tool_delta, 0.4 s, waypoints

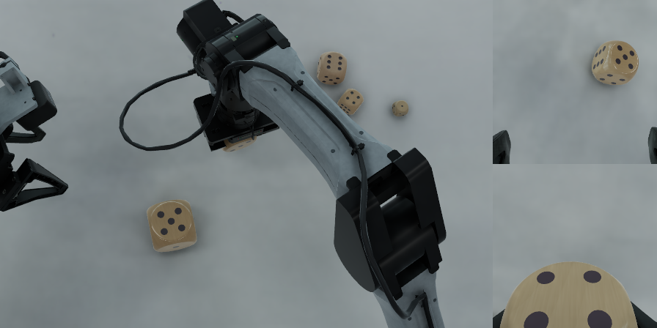R 63 914 329, 2 100 -4, 93 -1 36, 50. L -177 822 256, 69 72 3, 42 -36 -83, 92. Camera 972, 8 95 30, 100 -9 0

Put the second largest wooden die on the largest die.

R489430415485554481458 L500500500500500500501
